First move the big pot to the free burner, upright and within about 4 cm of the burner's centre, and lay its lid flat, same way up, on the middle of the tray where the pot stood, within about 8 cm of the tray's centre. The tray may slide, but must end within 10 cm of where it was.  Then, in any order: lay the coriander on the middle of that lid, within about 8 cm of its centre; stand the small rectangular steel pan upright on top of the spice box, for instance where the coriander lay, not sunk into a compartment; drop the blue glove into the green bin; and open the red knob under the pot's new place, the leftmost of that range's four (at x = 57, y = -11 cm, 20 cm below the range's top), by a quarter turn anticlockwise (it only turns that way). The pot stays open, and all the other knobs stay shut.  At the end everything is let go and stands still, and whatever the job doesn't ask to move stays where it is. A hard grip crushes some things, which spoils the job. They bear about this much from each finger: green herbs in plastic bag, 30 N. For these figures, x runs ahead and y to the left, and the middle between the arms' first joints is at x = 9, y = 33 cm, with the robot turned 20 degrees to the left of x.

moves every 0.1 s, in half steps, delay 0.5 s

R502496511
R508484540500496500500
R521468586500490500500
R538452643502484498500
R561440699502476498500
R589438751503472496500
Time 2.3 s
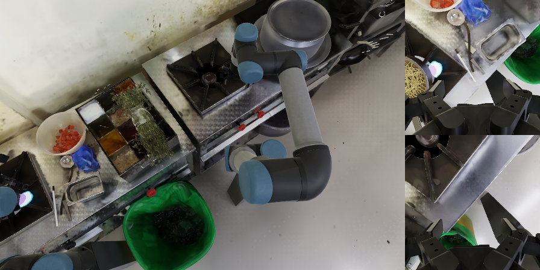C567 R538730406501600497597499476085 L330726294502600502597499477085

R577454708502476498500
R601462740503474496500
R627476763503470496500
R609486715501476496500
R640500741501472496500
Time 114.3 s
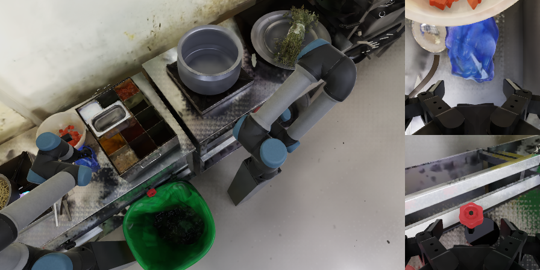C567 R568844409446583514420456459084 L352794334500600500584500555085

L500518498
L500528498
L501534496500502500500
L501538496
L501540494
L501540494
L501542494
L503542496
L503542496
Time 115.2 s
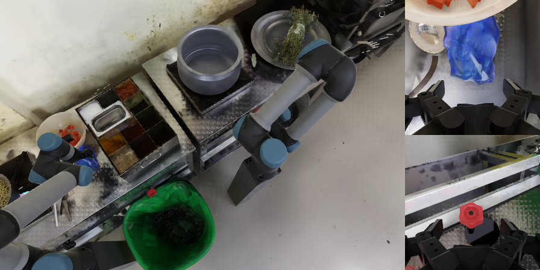C567 R568844409446583514420456459084 L352796335500600500584500555085

L503542496
L501542496
L500542498
L500542498
L500532498500502500483
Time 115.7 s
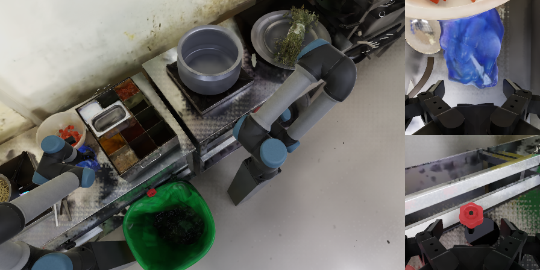C567 R568844409446583514420456459084 L352802334500600500584500554085

L501522496500502500483
L501512496500502500468
L501508496500500500468
L501504496500500500478
L501502496500500500485
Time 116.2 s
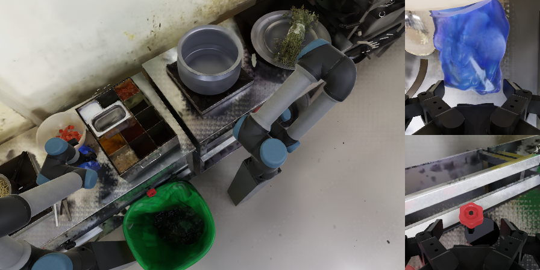C567 R568844409446583514420456459084 L352808334500600500584500554085

L504498489500500500485
L510494484500500500486
L515490477
L518486473
L518482473
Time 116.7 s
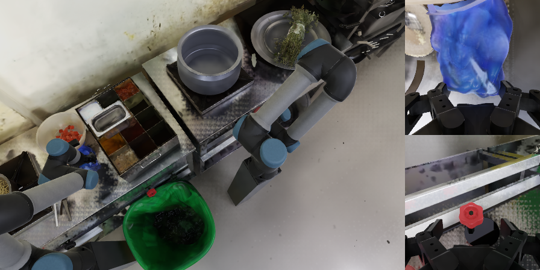C567 R568844409446583514420456459084 L352810334500600500585500553067

L518480473
L518478473
L517476475
L515474475
L515470477
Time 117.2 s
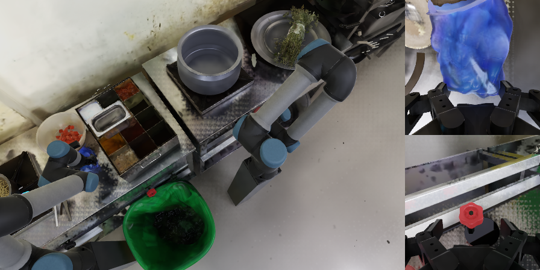C567 R568844409446583514420456459084 L354809331500600500585500553067

L515468479
L512466480
L512464482
L511462484
L510462484
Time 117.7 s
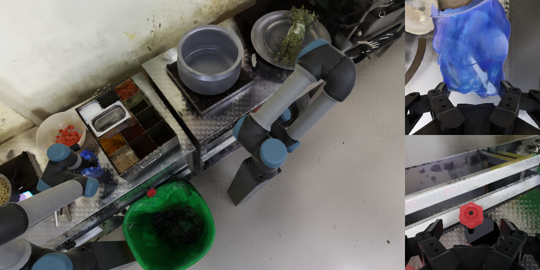C567 R568844409446583514420456459084 L356807327500600500585500553067

L509462486
L509462486
L509462486
L510462484
L510462484
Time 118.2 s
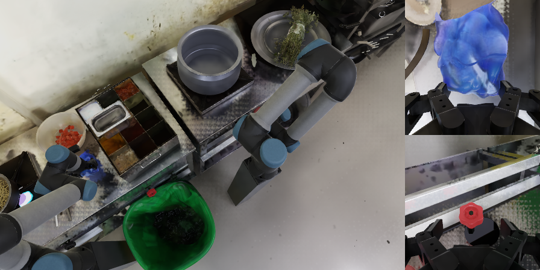C567 R568844409446583514420456459084 L358802324500600500585500553067

L509470488
L506478491
L503486495
L500490498
L500494500
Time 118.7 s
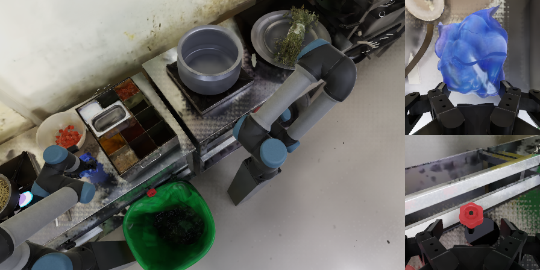C567 R568844409446583514420456459084 L360796322500600500585500553067

L500496500
hold
hold
hold
hold
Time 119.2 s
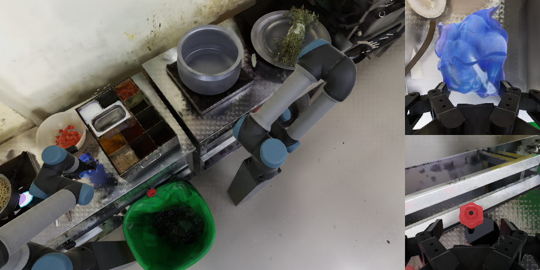C567 R568844409446583514420456459084 L361794321500600500585500553067

hold
L508496500
L528486494500498500490
L559468482500496500490
L593450466500492500490
L622434444498490500490
L645422422498488500490
L656414398498486500490
L656412377500484500490
